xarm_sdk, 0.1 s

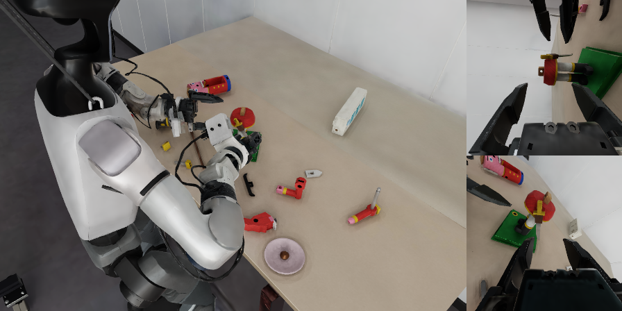R 311 -48 86, 79 53 -32, 60 -52 61, 49. L 299 63 99, 73 -68 -1, -4 -3 -100, 72. Camera -66 -547 624, 40 61 -69, 83 -56 0
right.set_servo_cartesian([310.8, -48.1, 86.3, 117.9, -46.7, 102.9])
right.set_gripper_position(515)
left.set_servo_cartesian([299.0, 63.0, 98.9, -90.4, -2.6, -133.0])
left.set_gripper_position(759)

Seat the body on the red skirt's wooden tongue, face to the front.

right.set_servo_cartesian([321.4, -71.9, 105.4, 114.3, -45.9, 111.0])
right.set_gripper_position(530)
left.set_servo_cartesian([305.7, 75.6, 105.8, -91.6, -8.1, -128.4])
left.set_gripper_position(772)
